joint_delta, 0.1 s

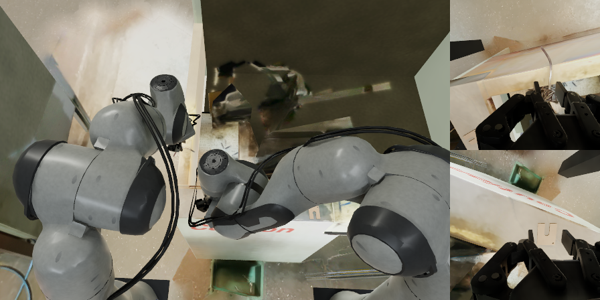R joints 19 19 31 -136 -21 150 44, 303 79 283, -1 0 -100, -38 93 0, 47. L joints -39 18 27 -133 -15 147 102, 513 223 303, -1 0 -100, 97 -23 -1, 29. Camera -6 34 1321, 44 3 -90, 5 -100 -1

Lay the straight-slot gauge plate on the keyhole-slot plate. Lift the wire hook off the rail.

R514515488517483502519501 L508507491509491500511501
